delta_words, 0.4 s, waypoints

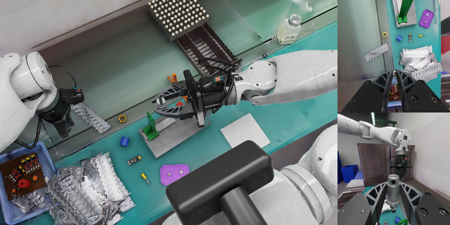R -20 770 310, -97 1 -23, -23 1 97, 24. L -265 864 297, 11 99 -3, 38 -6 -92, 14. Camera 1071, 0 93 36, 100 0 0

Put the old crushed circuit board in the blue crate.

R right 0 close 24 L left 81 down 96 near 71 tipnear 6 ccw 3 tipleft 17 close 14
